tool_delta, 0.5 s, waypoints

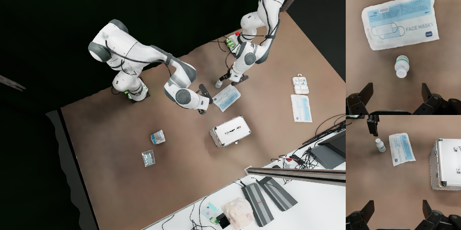R 167 977 318, 36 91 19, 46 0 -89, 87. L 414 1154 597, -8 98 16, -88 1 -47, 87. Camera 1340, 0 97 25, 100 0 0

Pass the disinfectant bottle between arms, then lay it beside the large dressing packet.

R500500500500500500501 L501501499500500500500
